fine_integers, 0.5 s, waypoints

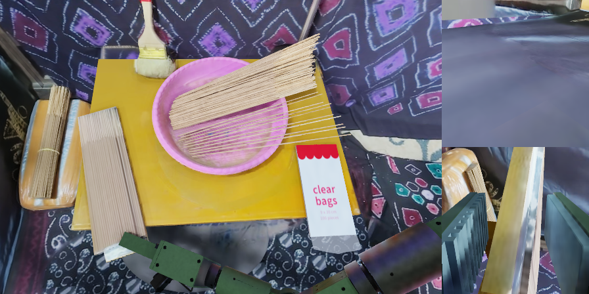R 319 49 253, 39 90 -19, 6 18 98, 29. L 453 382 598, 78 4 -62, -62 -2 -78, 86. Camera 267 -98 782, 41 -3 -91, -5 -100 2
31939,4888,25281,4353,21945,18084,2918,45327,38215,59834,-17057,16477,-7861,8581

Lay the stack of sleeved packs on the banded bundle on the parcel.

32036,5176,25708,4386,21877,18199,0,45324,38221,59831,-17057,16486,-7864,8581
